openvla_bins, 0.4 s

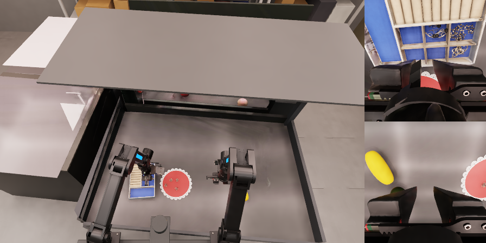R 211 336 1172, -2 59 81, -100 -2 -2, 30. L -200 340 1325, 10 58 80, 1 -81 59, 30. Camera 1344, 2 -57 -82

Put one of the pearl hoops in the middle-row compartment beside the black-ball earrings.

128 128 128 128 128 128 93 188 151 123 129 109 142 96
